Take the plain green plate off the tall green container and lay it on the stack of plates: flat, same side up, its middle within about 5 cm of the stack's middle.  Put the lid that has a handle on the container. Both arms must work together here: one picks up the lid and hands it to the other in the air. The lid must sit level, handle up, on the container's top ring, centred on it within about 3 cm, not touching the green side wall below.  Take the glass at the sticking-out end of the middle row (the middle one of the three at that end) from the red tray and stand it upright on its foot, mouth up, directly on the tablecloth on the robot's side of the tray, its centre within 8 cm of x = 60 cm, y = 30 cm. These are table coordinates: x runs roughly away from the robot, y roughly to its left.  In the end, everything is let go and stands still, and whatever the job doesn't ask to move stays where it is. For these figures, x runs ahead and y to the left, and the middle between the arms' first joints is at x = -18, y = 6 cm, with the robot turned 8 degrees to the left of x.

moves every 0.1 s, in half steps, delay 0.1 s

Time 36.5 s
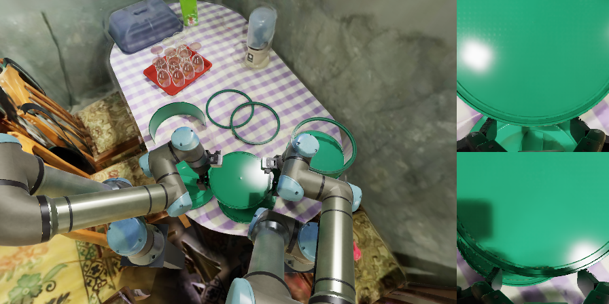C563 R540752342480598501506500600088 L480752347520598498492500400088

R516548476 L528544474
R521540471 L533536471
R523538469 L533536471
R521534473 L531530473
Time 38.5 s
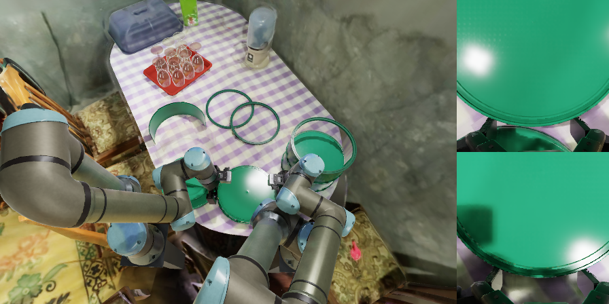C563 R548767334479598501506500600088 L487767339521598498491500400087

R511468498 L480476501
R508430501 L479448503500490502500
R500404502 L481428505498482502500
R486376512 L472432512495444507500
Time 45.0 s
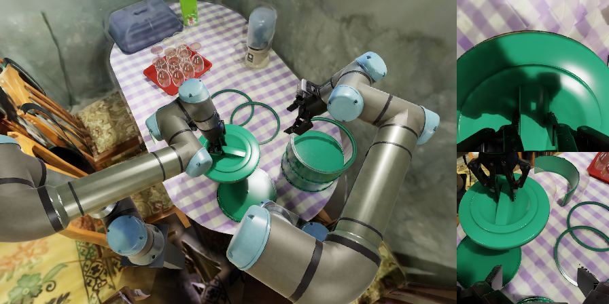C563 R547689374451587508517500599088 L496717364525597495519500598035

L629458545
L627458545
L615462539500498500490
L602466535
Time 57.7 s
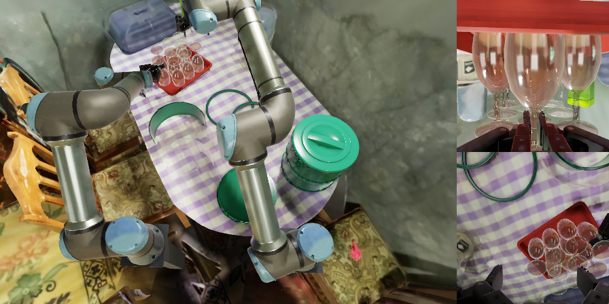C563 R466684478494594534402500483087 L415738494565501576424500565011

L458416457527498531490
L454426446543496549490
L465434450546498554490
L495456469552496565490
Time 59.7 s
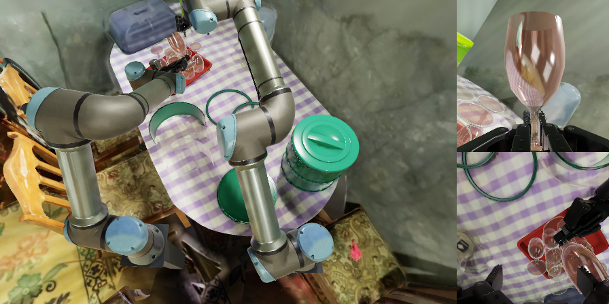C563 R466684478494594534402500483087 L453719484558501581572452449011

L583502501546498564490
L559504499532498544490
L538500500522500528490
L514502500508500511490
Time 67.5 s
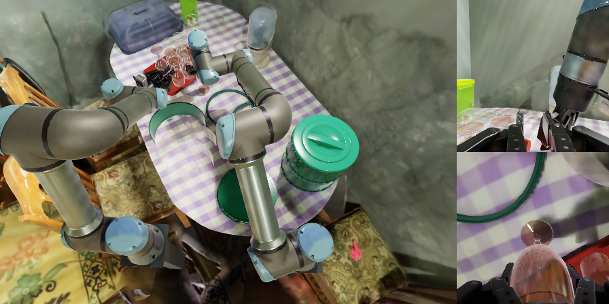C563 R466747482494594534402500483063 L435716461557500582582500443026

R500502500500500500525
R500502500500500500520
R500488500500500500508
R500476500
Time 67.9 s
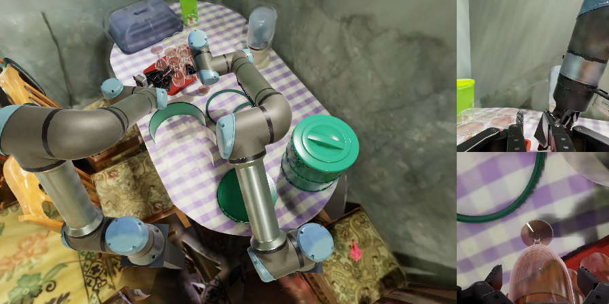C563 R466747482494594534402500483088 L435716461557500582582500443026

R500442500
R500414500
R500404500
R500412500
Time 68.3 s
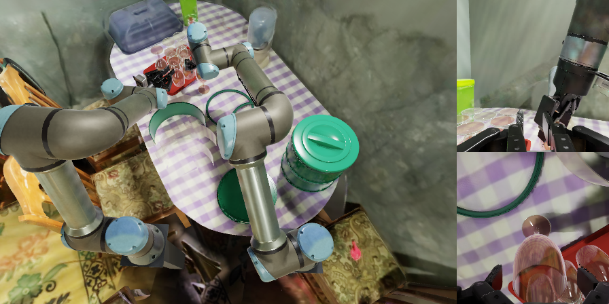C563 R466737482494594533402500483088 L435716461557500582582500443026

R500436500
R500454500
R500478500
R500486500
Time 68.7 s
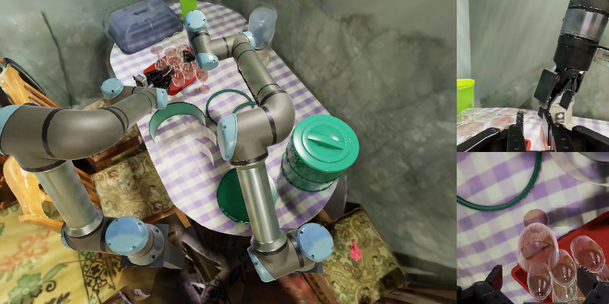C563 R466727482494594533402500483088 L435716461557500582582500443026

R500494500
R500494500
R500494500
R500496500
hold
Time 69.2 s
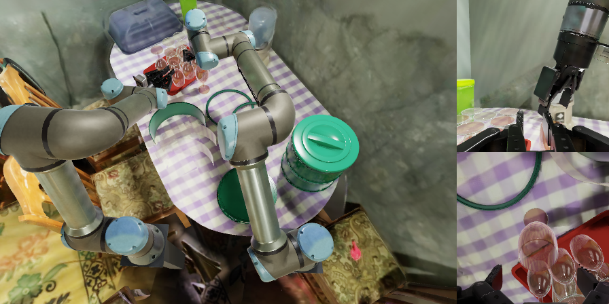C563 R466726482494594534402500483088 L435716461557500582582500443026

hold
hold
hold
hold
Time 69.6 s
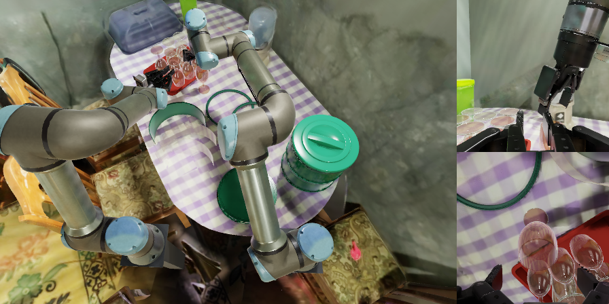C563 R466726482494594534402500483088 L435716461557500582582500443026

hold
hold
hold
hold
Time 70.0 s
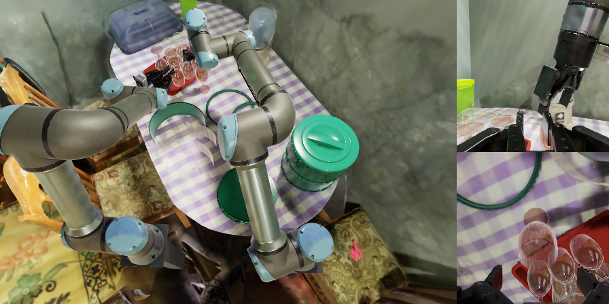C563 R466726482494594534402500483088 L435716461557500582582500443026

hold
hold
hold
hold
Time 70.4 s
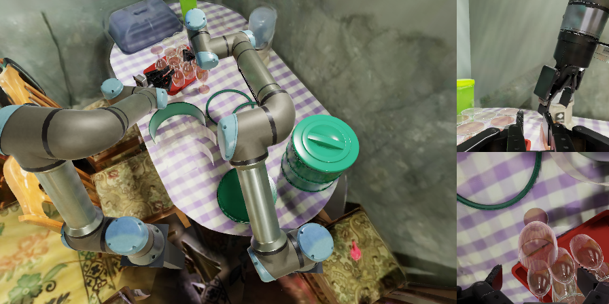C563 R466726482494594534402500483088 L435716461557500582582500443026

done
